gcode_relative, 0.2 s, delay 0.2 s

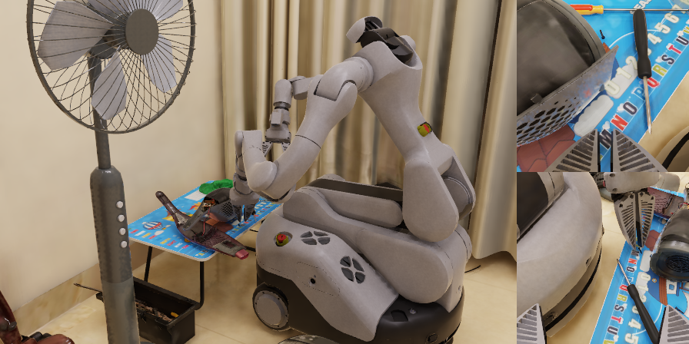R 445 -130 162, -25 57 -78, 91 41 1, 119. L 434 84 33, 33 -34 -88, -70 -71 1, 12. Camera -689 1515 875, 56 -76 -34, -81 -59 0

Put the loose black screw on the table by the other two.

T2 G91 G1 X4.4 Y2.2 Z-2.1 A-0.1 B-1.0 C0.1 S12.8
